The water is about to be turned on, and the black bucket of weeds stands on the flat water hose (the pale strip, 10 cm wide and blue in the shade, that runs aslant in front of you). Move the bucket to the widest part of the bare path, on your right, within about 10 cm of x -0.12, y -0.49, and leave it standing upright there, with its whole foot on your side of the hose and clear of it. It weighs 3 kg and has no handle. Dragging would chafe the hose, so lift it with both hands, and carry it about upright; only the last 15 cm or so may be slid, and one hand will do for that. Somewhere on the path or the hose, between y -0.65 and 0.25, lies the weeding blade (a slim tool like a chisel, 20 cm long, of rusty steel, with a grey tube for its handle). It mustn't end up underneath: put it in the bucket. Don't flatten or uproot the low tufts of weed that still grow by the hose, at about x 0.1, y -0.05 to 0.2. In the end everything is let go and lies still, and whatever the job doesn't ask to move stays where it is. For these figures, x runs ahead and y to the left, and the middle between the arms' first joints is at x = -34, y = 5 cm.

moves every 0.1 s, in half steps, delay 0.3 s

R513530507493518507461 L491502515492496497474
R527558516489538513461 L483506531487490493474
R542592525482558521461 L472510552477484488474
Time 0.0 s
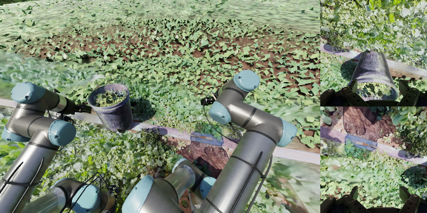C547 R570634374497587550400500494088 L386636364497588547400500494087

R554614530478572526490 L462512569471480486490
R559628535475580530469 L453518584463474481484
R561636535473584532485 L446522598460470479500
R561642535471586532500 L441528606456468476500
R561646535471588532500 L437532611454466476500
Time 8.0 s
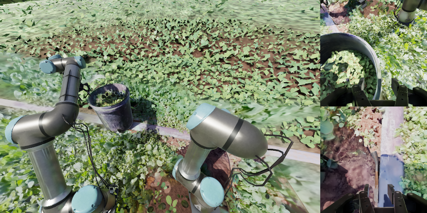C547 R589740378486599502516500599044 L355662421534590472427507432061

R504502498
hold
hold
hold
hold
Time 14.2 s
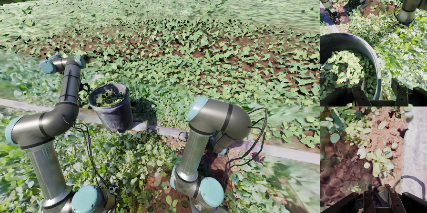C547 R557764376485599503509499600030 L355662421534590472427507432061

R631472517510504523505
R621482514510504521500
R587488511507502515500
R556494506505502508500
R532496505
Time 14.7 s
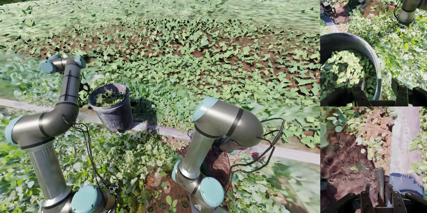C547 R574757378474596507511496599040 L355662421534590472427507432061

R516498503
R508498503
R504498502
hold
hold
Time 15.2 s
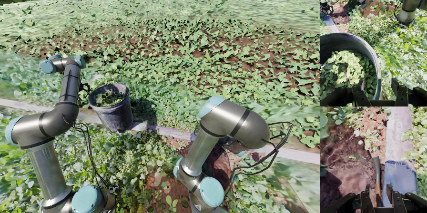C547 R581756379470595509512494599040 L355662421534590472427507432061

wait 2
R464504501501496486491
R430506502504492470491
R389514503506488452491
R363518507509484441490
R371530508508486445495
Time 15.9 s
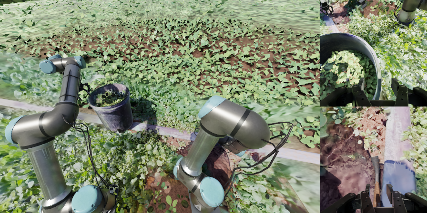C547 R579757379473596509511494599040 L355662421534590472427507432061

R385542507508488450500
R419550506507492466500
R449556506506494478500
R472552504503498488500
R486546503
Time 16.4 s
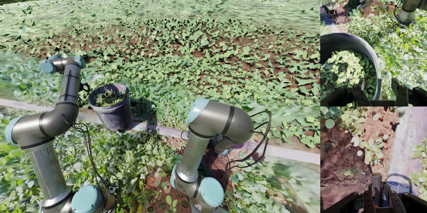C547 R561761381499599512501488599030 L355662421534590472427507432061

R494538498494500498500
R498530494488500499500
R499524492482500499500
R499520488480500500500
R499516490480500500500
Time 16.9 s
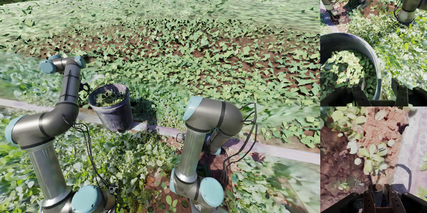C547 R558768381504599512500488599030 L355662421534590472427507432061

R499512490484500501500
R501508492488500499471
R500506494492500499471
R500504496496500500471
R500502496
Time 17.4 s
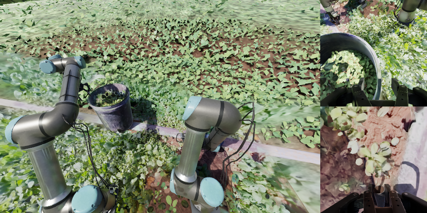C547 R558770380503600503500497600030 L355662421534590472427507432061

R498502498498500500473
R498502498498500500473
R498502498498500500473
hold
hold
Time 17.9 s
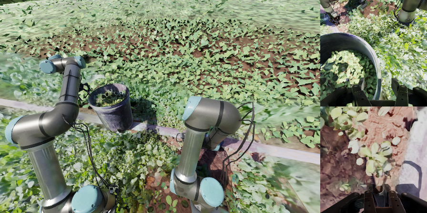C547 R558770380504600501499499600028 L355662421534590472427507432061

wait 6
R500494500
R500486502
R500466502
R500446504
R500426506
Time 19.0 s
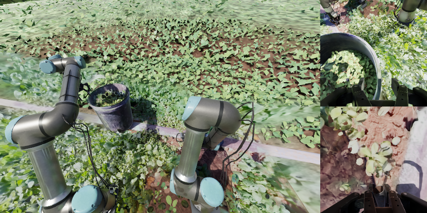C547 R558770380504600500499500600028 L355662421534590472427507432061

R500412504
R500414502
R500420502
R500442502
R500462502
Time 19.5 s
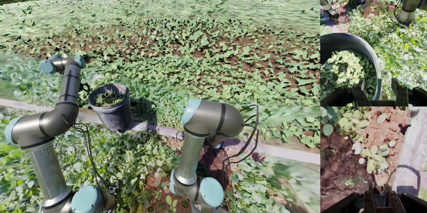C547 R558761380504600500499500600028 L355662421534590472427507432061

R500478502
R500488502
R500494502
hold
hold
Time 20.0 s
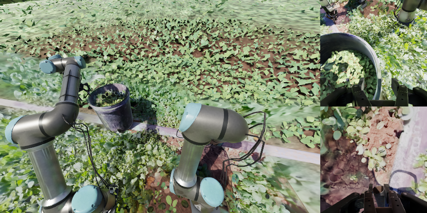C547 R558754380504600500499500600028 L355662421534590472427507432061

hold
hold
hold
hold
R500504498
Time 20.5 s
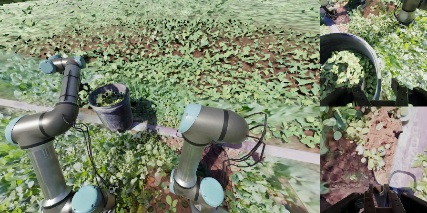C547 R558754380504600501499499600028 L355662421534590472427507432061

hold
hold
hold
hold
hold
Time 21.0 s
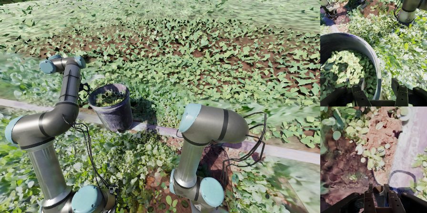C547 R558754380504600501499499600028 L355662421534590472427507432061

R494470502500494500490
R486442503500486498490
R469398512500474498490
R456362519502464496490
R436334527502452496490
R419318532504444494490
R405310538504436494490
R392308541504430494490
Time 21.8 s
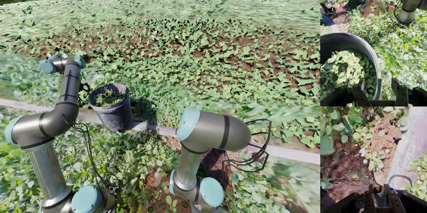C547 R554742381504600501488500599028 L355662421534590472427507432061

R382310547507428493490
R374312548507424493490
R367316552507424493490
R361320553507422493490
R355328557509420493490
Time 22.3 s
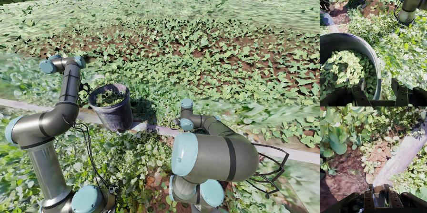C547 R539715387506600504455499589028 L355662421534590472427507432061

R349334558508420495490
R339344559508420495490
R333354561508420495490
R322368562508420495490
R316378561508420495490
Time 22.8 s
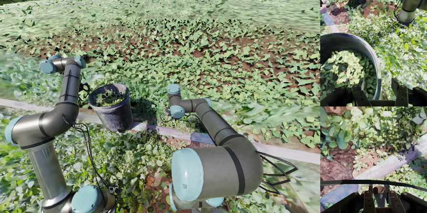C547 R518689396507599511423498564028 L355662421534590472427507432061

R306392563508422497490
R300404562508422497490
R294418562508424499490
R290428561508426499490
R286442561508428501490
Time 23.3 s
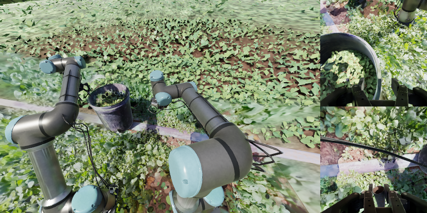C547 R491670406503598517404499527028 L355662421534590472427507432061

R284452561508430501490
R280464561508432501490
R278470560508434501490
R279476558508434501490
R279480558508436503490
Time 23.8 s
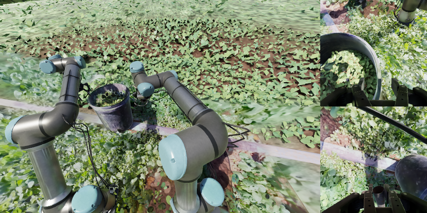C547 R459661415496598521401498489028 L355662421534590472427507432061

R279490558508436503490
R279500558506436502490
R291538555504438500490
R303572552500440498490
R346620542496450496490
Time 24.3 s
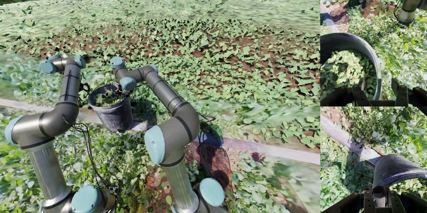C547 R426658425488597522410499457028 L355662421534590472427507432061

R383656533495460494490
R424664522493472491490
R453662516493480491490
R471638512495488494490
R483616509494492496490
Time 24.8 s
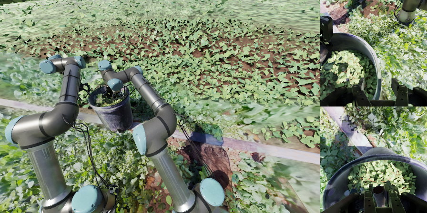C547 R402673432485597517425500434028 L355662421534590472427507432061

R490592505494494496490
R492572503496496498490
R494548502
R496530500
R498518500
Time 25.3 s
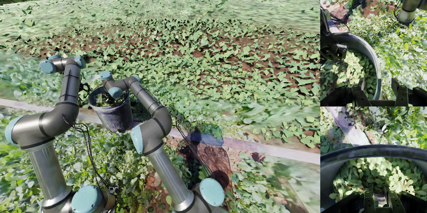C547 R399692433487598513428500430028 L355662421534590472427507432061

R498510500
R498506500
R498504498
R498504498
R498504498
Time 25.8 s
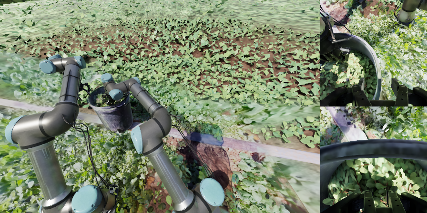C547 R398695434487598513429500430027 L355662421534590472427507432061

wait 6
R498502498498498500524
R498502498498498500524
R498502498498498500524
R500502498500500500524
R507468511502502504523
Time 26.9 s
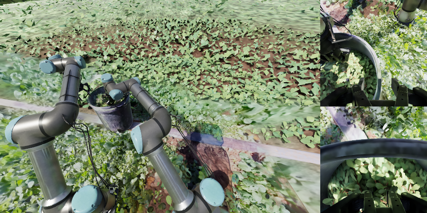C547 R398695434487598512429500430027 L355662421534590472427507432061

R516430523505504508508
R527378538509506517500
R536332553514508523500
R550312572516510529500
R565308588517512534500
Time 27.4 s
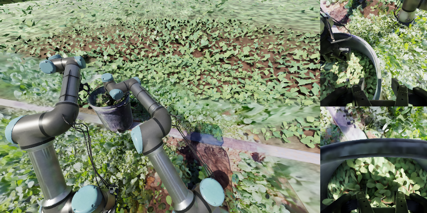C547 R399692435486598512429498430051 L355662421534590472427507432061

R585352615519514536500
R601398637519514536500
R603452637518512532500
R600494630514510525500
R584512607512508521500
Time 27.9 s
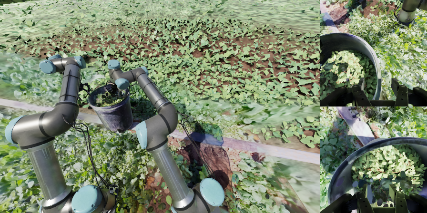C547 R408668448471593521425492434051 L355662421534590472427507432061

R569520588511506515500
R547514560507504511500
R531506537505502506500
R518498520
R509496511
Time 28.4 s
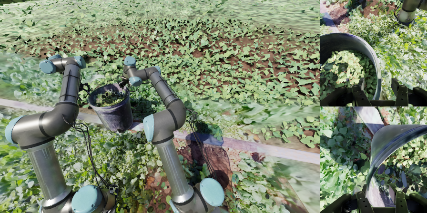C547 R421669465462588528424487437051 L355662421534590472427507432061

R506492504
R504490502
R502492500
R502492500
R500496500
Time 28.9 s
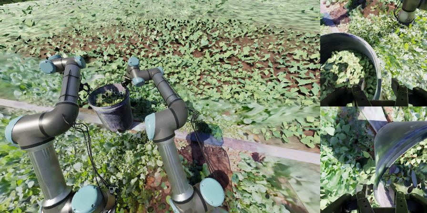C547 R423670468461587529424487437051 L355662421534590472427507432061

hold
hold
hold
hold
R489522507 L511520487485498489489
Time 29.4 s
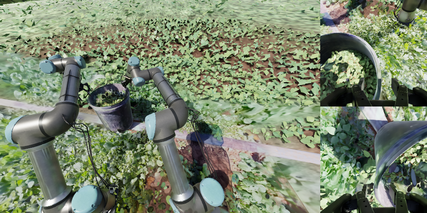C547 R423669468460587530424487437051 L355662421534590472427507432061

R477544514 L520540474470494475489
R470562522500500498500 L527560468460492469489
R464578525 L529572468457490466490
R466574523 L522572476462492471500
R470570522 L517568483470494477500
R474560518 L511558491479496482500
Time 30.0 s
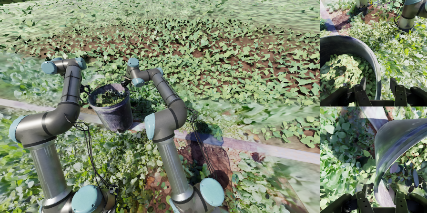C547 R421673469461587530424487437051 L358667418543582463429505430050

R479552516 L506550495485496487500
R485538511498500500460 L504534496491498491460
R489528507498500500460 L502524498494498496460
R494518504498500500460 L500514498496500498460
R496514502 L500508498
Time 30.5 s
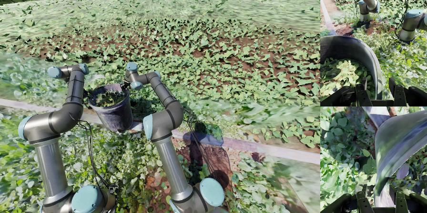C547 R417681472461587530423488437051 L360676416552572454431503427050

R496510500498500500460 L500506500498500500460
R496510500500500500473 L500504500498500500475
R502510502500502498487 L498504500498500500483
R502510502500502498487 L498504500500500500483
R502510502500502498487 L498504500500500500483
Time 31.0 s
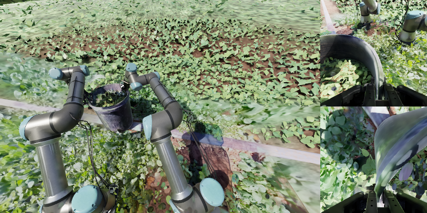C547 R416682473461587530424487437014 L360677416553571453432503427016

R502510502 L498504500
R502510502 L498504500
R502510500 L498504500
R502510500 L498504500
R502510500 L498504500
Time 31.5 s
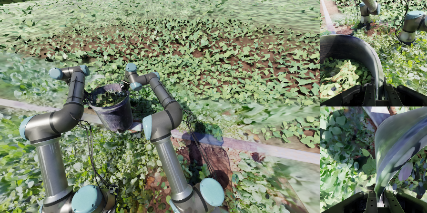C547 R416682473461587531423488437013 L360677416553571453432503427016

R502510500 L498504500
R502496498 L500494498
R502484496 L504484498
R507464493 L506468495
R509446491 L511452493
R511430491502498498490 L513440493502500498490
R511420491 L515434491
R509430493 L513446493
R506444495 L508458495
R502460496 L504472498
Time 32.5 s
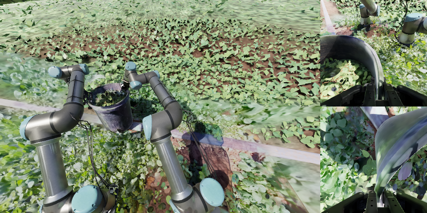C547 R417679472463588529423488438013 L361673415553570452431503427016

R502472498 L504482500
R500476498 L502486500
R500480498 L502490500
R500482500 L502492500
R500482500 L502492500
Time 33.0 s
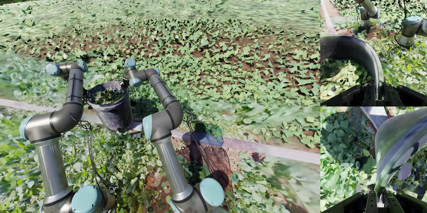C547 R418674471463588530423489437013 L362669414553570453431503427016

R500482500 L502492500
R500482500 L502492500
R500484500 L502492502
R500484500 L502494502
R500486500 L502494502
R498490500 L500496502
R498492500
R498494498
R498496498
